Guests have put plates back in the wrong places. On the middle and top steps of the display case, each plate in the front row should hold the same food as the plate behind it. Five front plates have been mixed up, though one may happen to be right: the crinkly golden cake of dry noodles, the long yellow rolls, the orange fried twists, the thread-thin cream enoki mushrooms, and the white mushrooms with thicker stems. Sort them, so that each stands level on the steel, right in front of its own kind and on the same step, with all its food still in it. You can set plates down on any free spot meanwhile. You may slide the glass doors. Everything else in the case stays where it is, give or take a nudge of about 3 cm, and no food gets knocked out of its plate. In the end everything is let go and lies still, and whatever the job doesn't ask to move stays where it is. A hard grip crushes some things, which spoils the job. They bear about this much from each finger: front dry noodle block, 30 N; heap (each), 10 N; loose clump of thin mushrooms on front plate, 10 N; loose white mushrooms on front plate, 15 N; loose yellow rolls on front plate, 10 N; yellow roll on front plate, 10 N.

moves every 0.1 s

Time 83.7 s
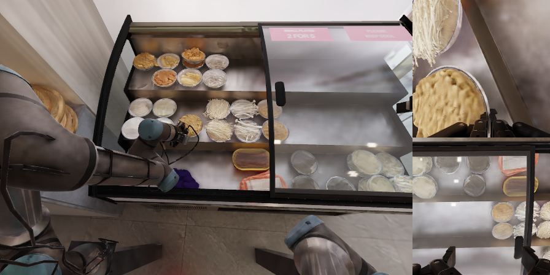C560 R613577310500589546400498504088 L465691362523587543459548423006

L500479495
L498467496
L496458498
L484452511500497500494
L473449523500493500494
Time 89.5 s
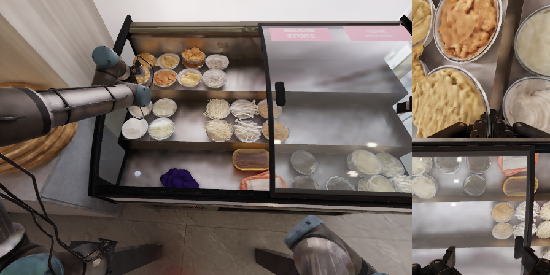C560 R613577310500589546400498504088 L403660422493587549512549414006

L500519505
L500516504
L500513503
L500509502500501500514
L500506501500501500508
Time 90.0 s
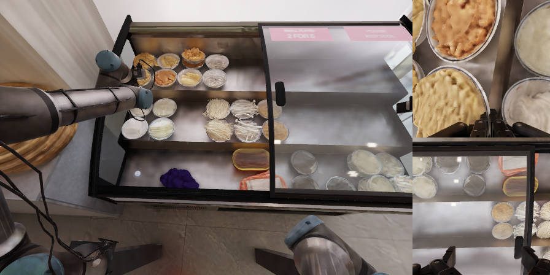C560 R613577310500589546400498504088 L403665423493587549512549414006

L500504500500500500508
L501503500500500500508
L500502499500500500505
L500503499
L501495495
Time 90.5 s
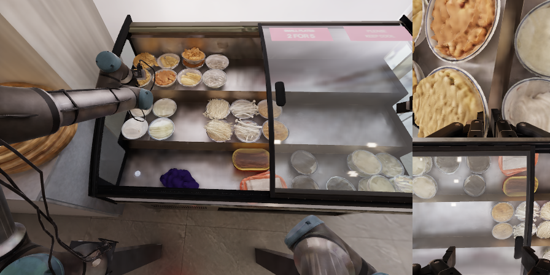C560 R613577310500589546400498504088 L403665423493587549512549414013

L501488491
L502474485
L504461479
L508458482
L512459486500502500500
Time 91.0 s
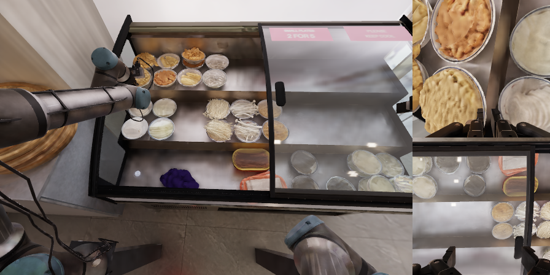C560 R613577310500589546400498504088 L403659419493587549512549414014

L511469491
L509479495
L506487497
L504492499
L502495500
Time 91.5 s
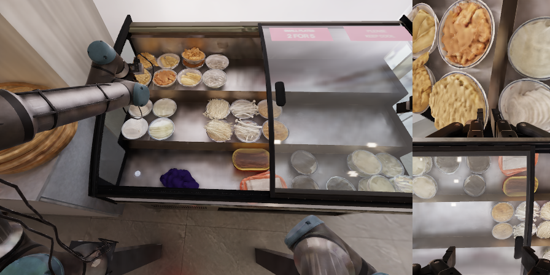C560 R613577310500589546400498504088 L406653417494587548511549413014

L501498500
hold
hold
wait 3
L499502501
L499502500
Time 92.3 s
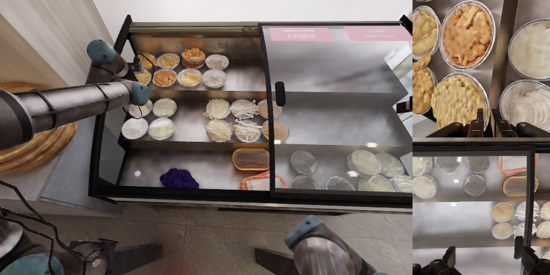C560 R613577310500589546400498504088 L406652417494587549511549414014

L499502500
hold
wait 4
L531503505500505500500
L590511510499513500500
L621515510499518500500
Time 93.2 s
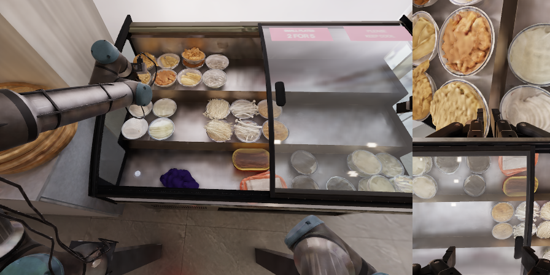C560 R613577310500589546400498504088 L413653418496587549508549413014

L608514508499516500500
L578510504500512500500
L545506501500507500500
L524503500500504500500
L512501500
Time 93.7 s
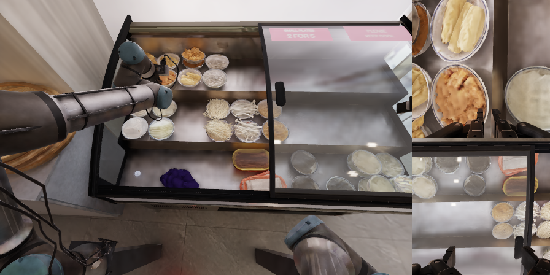C560 R613577310500589546400498504088 L435656420501587548498548413014

L507501500
L504500500
hold
hold
hold
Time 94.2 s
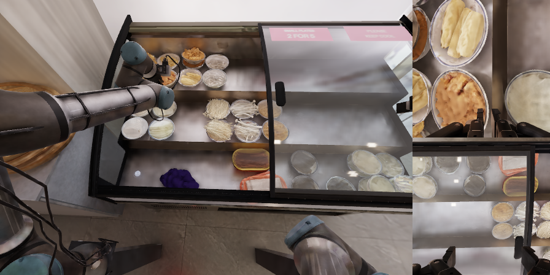C560 R613577310500589546400498504088 L437656420502587548497549413014

hold
L498500500
L498500500
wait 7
L500505502
L499510505
L498515508
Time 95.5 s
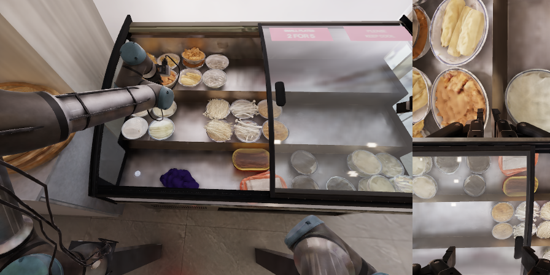C560 R613577310500589546400498504088 L436656420502587549497549413014

L498520510
L498519509
L499520510
L499520510
L500518510
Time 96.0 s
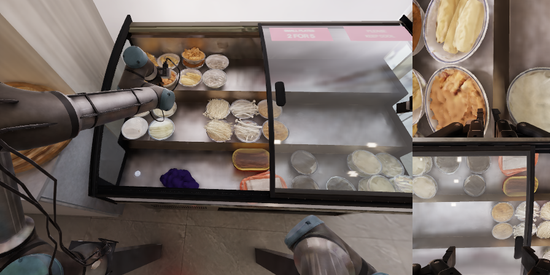C560 R613577310500589546400498504088 L435662423502587549497549413014

L500516508
L501512506500500500486
L501508504500500500486
L501505503500500500486
L500504502
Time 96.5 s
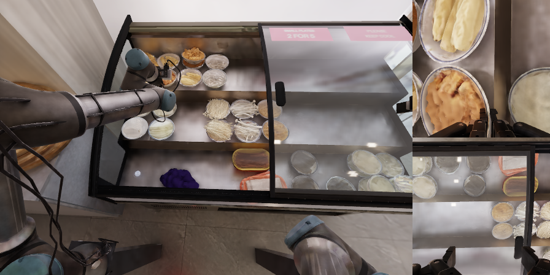C560 R613577310500589546400498504088 L436665425502587549497549413007

L500503502500500501493
L500503502500500501493
L500500500500500501493
L500497499
L500489496
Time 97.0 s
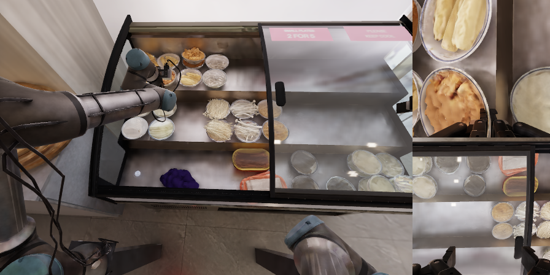C560 R613577310500589546400498504088 L435665426502587549497549413007

L500480494
L502468489
L503457486
L508451472
L513447460
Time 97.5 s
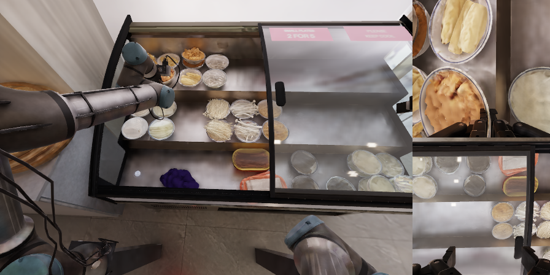C560 R613577310500589546400498504088 L436657422501587549497549413007

L518445447
L521445437
L517457449
L512470463
L507482478
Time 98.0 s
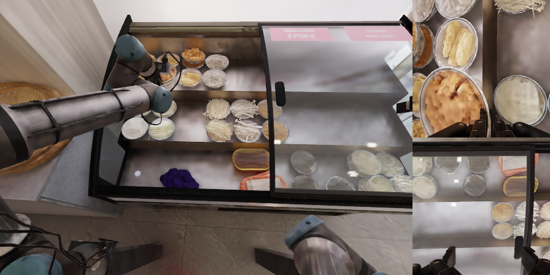C560 R613577310500589546400498504088 L441643407501587549497549413007

L504490489
L502494494
L501496497
hold
hold
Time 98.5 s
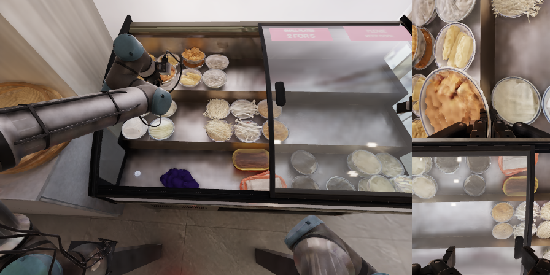C560 R613577310500589546400498504088 L442641405501587549497549413007

L500501502
L500502502
L500502502
L500502502
L500502502
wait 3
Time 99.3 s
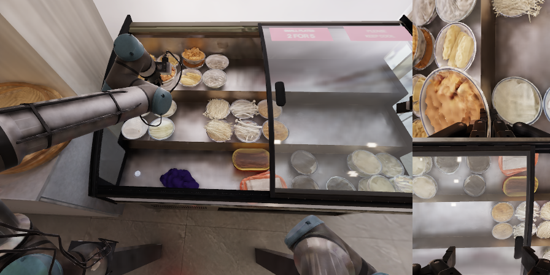C560 R613577310500589546400498504088 L442642405501587549497549413007

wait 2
L510509490
L536532464499500500493
L565562427
L561558432
L573574402
L553556423
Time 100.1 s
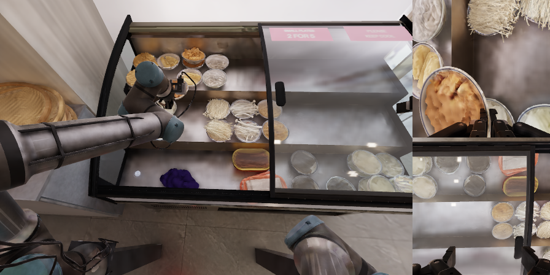C560 R613577310500589546400498504088 L457656388501588548497548412007

L554566401500500501493
L546565394501500501493
L534551414
L524540427
L513525453
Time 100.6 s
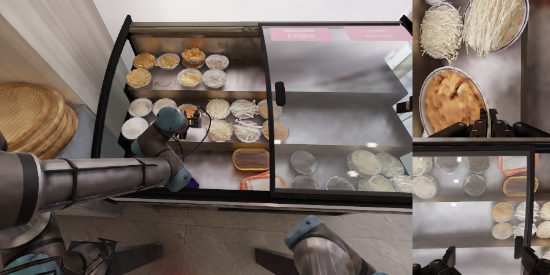C560 R613577310500589546400498504088 L470673362501587549496549413007

L507515471
L504508484
L502504491
L501502495
L500501498
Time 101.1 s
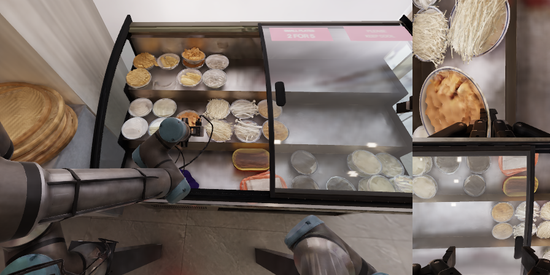C560 R613577310500589546400498504088 L472676356501587549496549413007

hold
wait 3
L500505503
L500511504
L500517505
L500521506
